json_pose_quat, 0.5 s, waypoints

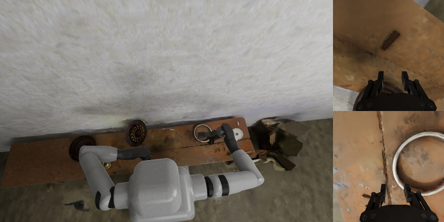R 309 -388 88, 2 17 -99, 100 -6 1, 35. L 241 127 95, 13 8 -99, -51 86 0, 34. Camera 43 -36 1393, 39 -3 -92, -10 -100 -1
{"right": {"position": [0.309, -0.388, 0.088], "rotation": [0.055, -0.724, -0.684, -0.066], "gripper": 0.035}, "left": {"position": [0.241, 0.127, 0.095], "rotation": [0.072, -0.262, 0.962, 0.020], "gripper": 0.034}}

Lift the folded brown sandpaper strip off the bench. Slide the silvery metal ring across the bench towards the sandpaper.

{"right": {"position": [0.311, -0.383, 0.068], "rotation": [0.022, -0.672, -0.740, -0.024], "gripper": 0.034}, "left": {"position": [0.241, 0.121, 0.068], "rotation": [0.076, -0.071, 0.995, 0.005], "gripper": 0.033}}
